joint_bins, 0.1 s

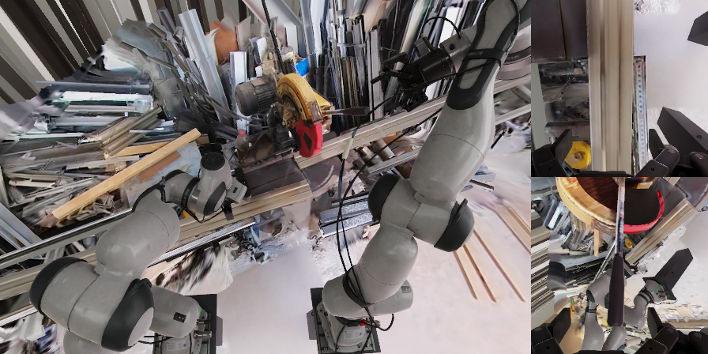R joints 1 15 -45 -62 65 43 21, 469 -348 660, -9 79 -60, -52 -55 -65, 89. L joints -21 -18 -7 -152 -1 135 47, 365 122 200, 3 0 -100, -96 -29 -3, 89. Camera -102 -4 1266, 49 -3 -87, -6 -100 0

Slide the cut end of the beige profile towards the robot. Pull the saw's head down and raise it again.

129 127 128 127 127 129 128 254 128 128 128 128 128 128 128 255
